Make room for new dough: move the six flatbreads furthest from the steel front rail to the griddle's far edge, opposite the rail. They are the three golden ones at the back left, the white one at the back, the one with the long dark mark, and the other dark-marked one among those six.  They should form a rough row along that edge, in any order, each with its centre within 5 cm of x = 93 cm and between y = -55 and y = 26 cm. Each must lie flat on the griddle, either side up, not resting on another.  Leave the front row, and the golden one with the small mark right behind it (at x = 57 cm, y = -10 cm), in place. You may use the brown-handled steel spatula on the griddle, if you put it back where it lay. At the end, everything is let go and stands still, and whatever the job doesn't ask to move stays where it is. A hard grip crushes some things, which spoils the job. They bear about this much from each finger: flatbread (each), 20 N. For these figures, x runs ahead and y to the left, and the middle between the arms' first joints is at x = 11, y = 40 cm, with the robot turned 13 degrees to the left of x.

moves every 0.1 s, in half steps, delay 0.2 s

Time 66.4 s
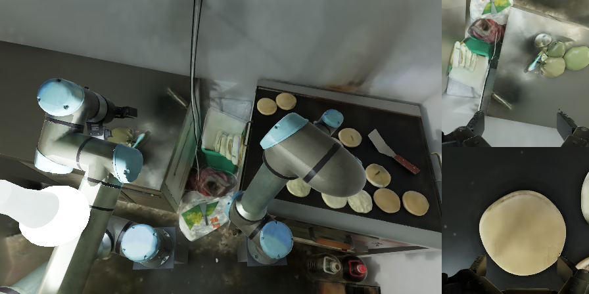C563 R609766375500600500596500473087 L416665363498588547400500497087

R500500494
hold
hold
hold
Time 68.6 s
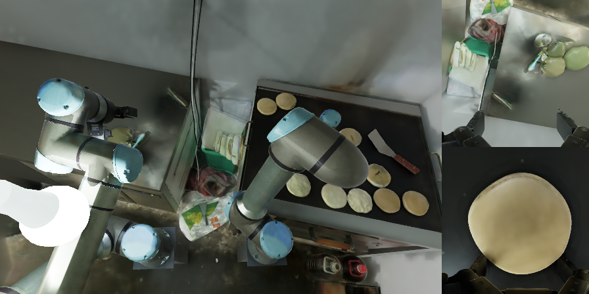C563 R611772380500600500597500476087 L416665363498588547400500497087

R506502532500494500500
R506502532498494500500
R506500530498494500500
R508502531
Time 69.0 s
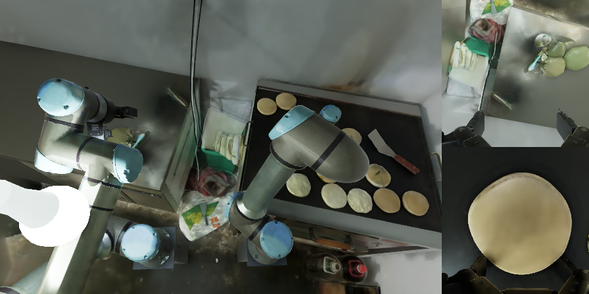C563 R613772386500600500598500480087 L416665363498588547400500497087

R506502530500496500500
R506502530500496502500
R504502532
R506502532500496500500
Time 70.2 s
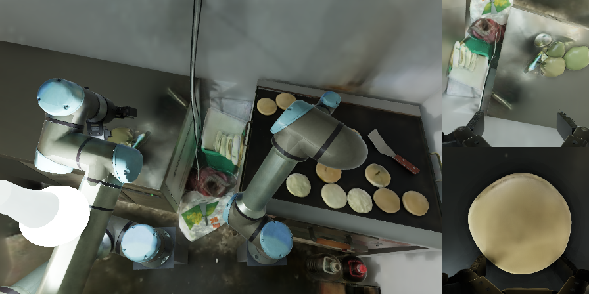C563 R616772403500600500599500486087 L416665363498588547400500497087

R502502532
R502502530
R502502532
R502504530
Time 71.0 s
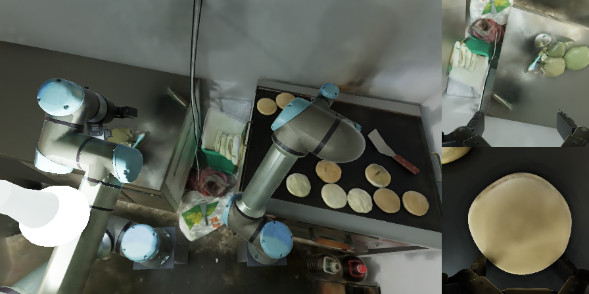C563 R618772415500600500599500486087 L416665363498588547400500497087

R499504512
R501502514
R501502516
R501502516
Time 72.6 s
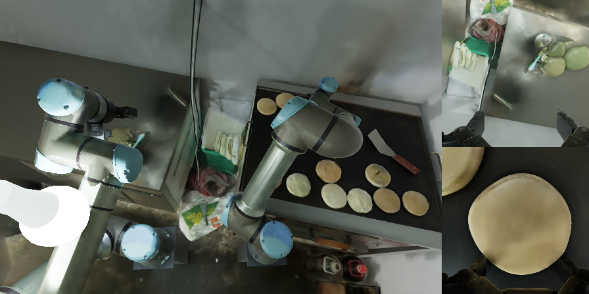C563 R619772423500600500599500486087 L416665363498588547400500497087

R500504506
R500502506498502500500
R500502506
R500502506
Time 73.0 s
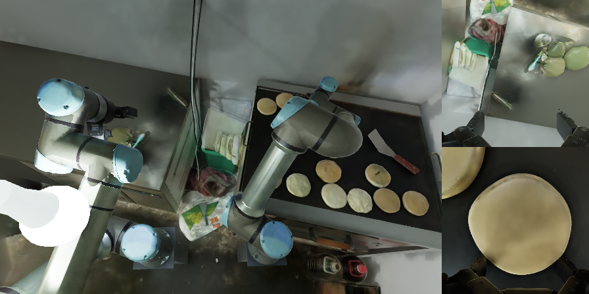C563 R619772424500600500599500486087 L416665363498588547400500497087

R500504506
R500502506
hold
hold
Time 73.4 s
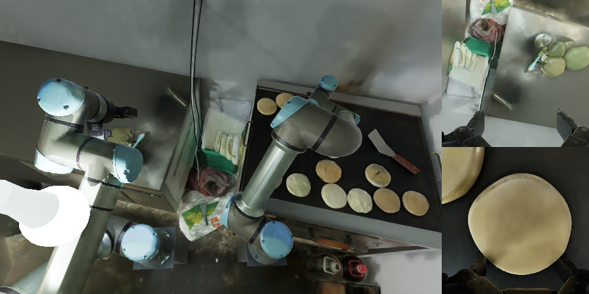C563 R619772425500600500599500485087 L416665363498588547400500497087

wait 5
R502502506
R503502514500502500500
R503500518
R503500514
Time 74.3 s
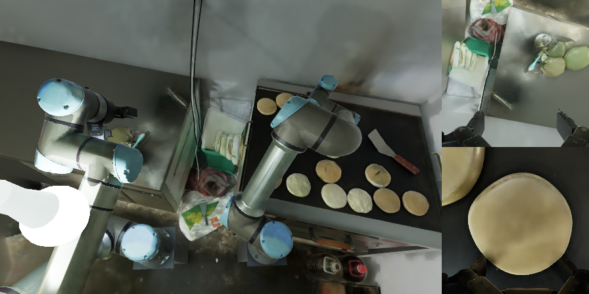C563 R619772426500600499599500485087 L416665363498588547400500497087

R502500508
R502500506
R500498504
R502496502
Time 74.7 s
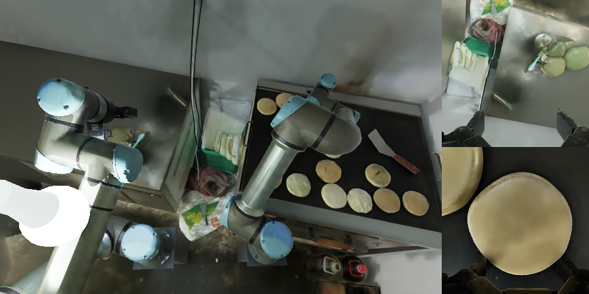C563 R619772428500600499599500484087 L416665363498588547400500497087

R500484498
R500474496
R500464494
R500470494
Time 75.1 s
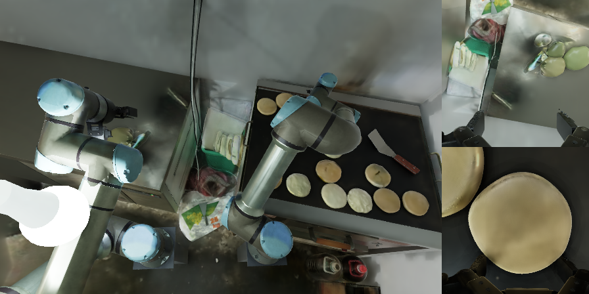C563 R619771428500600499599500484087 L416665363498588547400500497087

R500482496
R500494498
hold
hold
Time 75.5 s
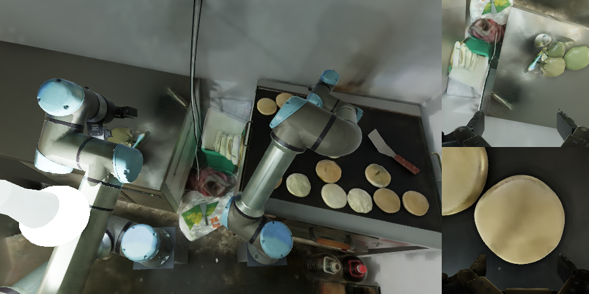C563 R619767428500600499599500484087 L416665363498588547400500497087

R508498496
R527500488502496500500
R556500475500488500500
R582500463500482500500
R605498452500478500500
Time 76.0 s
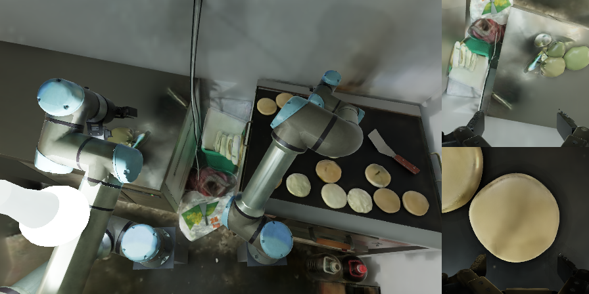C563 R622767426500600500599500486087 L416665363498588547400500497087

R620502439500474500500
R631502428500470500500
R633502418500470500500
R632502410500470500500
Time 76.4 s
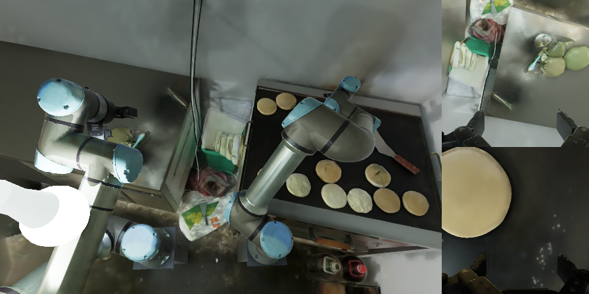C563 R642767417500600500600500501087 L416665363498588547400500497087

R626502407500470500500
R614502409500472500500
R599502414500474500500
R581502425500478500500
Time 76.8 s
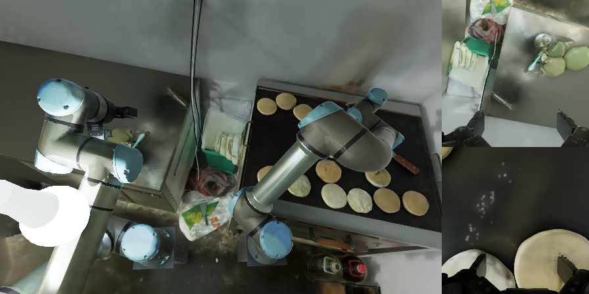C563 R665767400500600500598500520087 L416665363498588547400500497087

R562502442500484502500
R538502464500490502500
R517502485
R504502498
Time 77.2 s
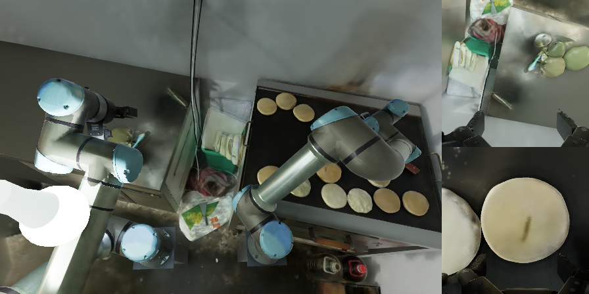C563 R679767387500600500595500532087 L416665363498588547400500497087

hold
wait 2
R500514500
R502524498
R502532496
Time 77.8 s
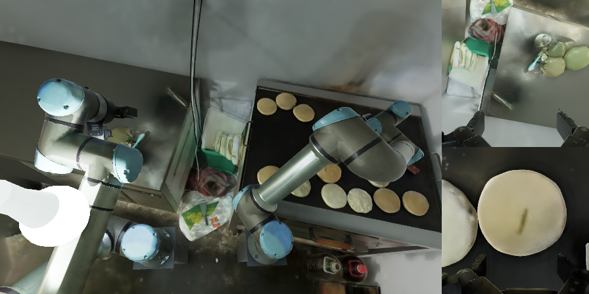C563 R681767386499600500594501534087 L416665363498588547400500497087

R500526498
R496518504
R493510514
R491506521
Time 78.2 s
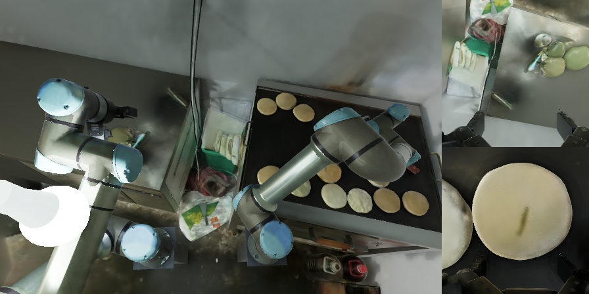C563 R681771386500600500594500534087 L416665363498588547400500497087

R490502527
R490500529500498500500
R488500531500496500500
R490500531500494500500
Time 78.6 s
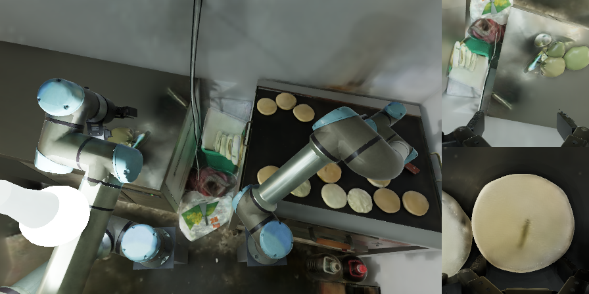C563 R680772389499600500594501534087 L416665363498588547400500497087

R488500531
R488500531500494500500
R488502531
R488502529500494500500
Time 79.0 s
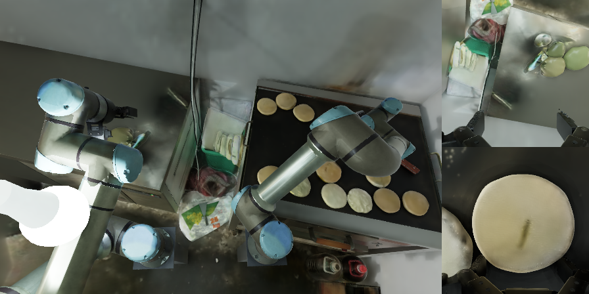C563 R678772395499600500593501537087 L416665363498588547400500497087

R488502529
R486500531500494500500
R488500531
R488500531500494500500
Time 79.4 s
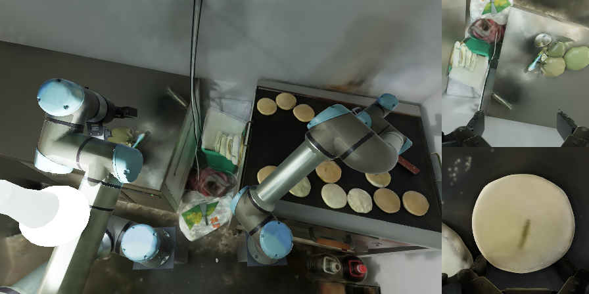C563 R675772400500600500592500539087 L416665363498588547400500497087

R488500529
R486502531500496500500
R486502531
R486502531500496500500
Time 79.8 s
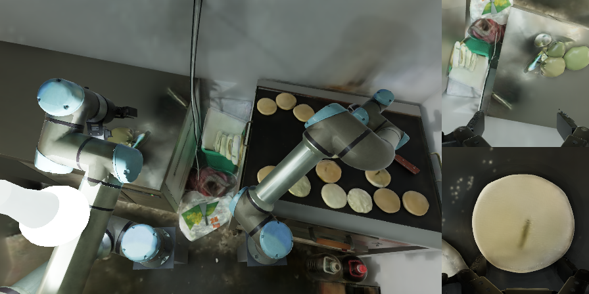C563 R673772406500600500591500542087 L416665363498588547400500497087

R486500529
R486500529500496500500
R486500529500496500500
R486500529
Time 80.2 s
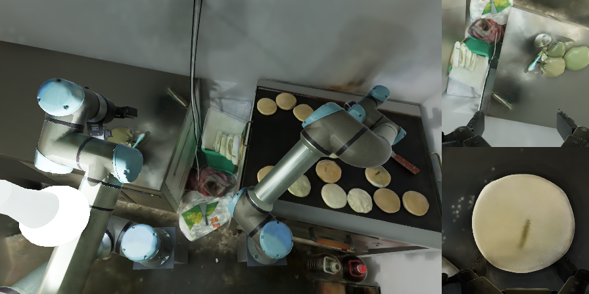C563 R671772411500600500590500544087 L416665363498588547400500497087

R486502529500496500500
R486502531
R486502531500496500500
R486500529
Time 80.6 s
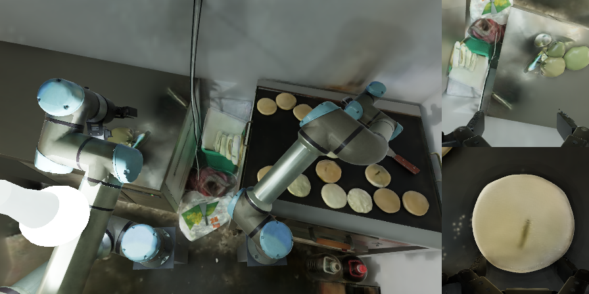C563 R668772417500600500589500546087 L416665363498588547400500497087

R484500529
R484500529500498500500
R484502527
R488502525500496500500
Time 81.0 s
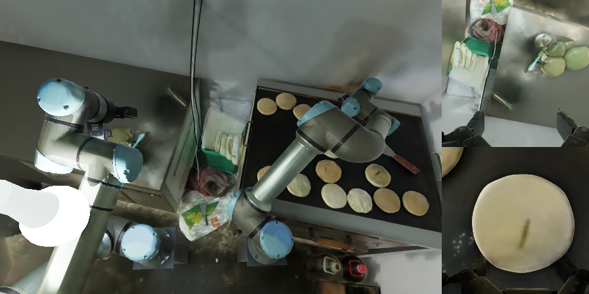C563 R666772421500600500588500547087 L416665363498588547400500497087

R491502519
R491500517
R489500515
R489500517
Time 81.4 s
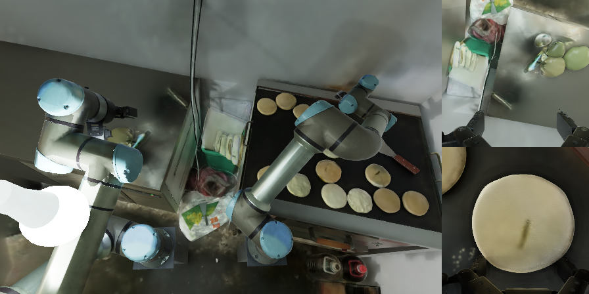C563 R664772426500600500587500548087 L416665363498588547400500497087

R491502515
R493502516500498500500
R493502514
R493500512
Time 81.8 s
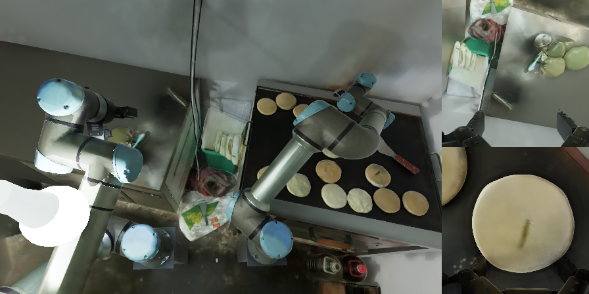C563 R662772429500600500587500549087 L416665363498588547400500497087

R493500510
R495500510
R498502508
R498502506
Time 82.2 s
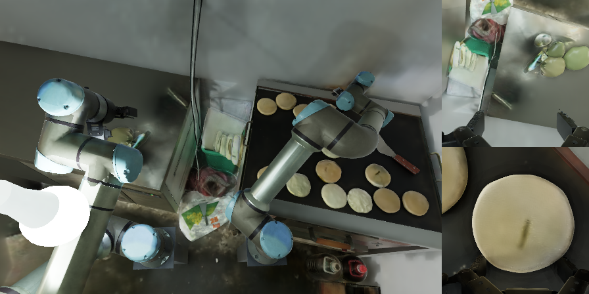C563 R661772431500600500587500549087 L416665363498588547400500497087

R496502506
R496500506
R496500506500498500500
R496500506
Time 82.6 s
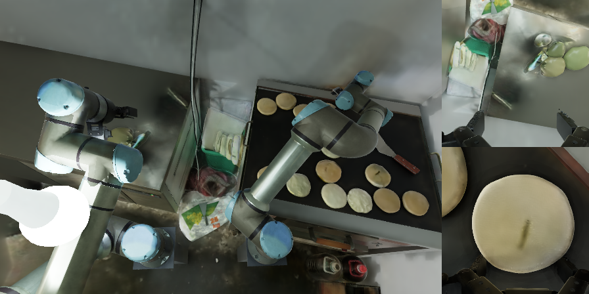C563 R661772432500600500587500549087 L416665363498588547400500497087

R496502508
R496502506
R498502506
R498500506
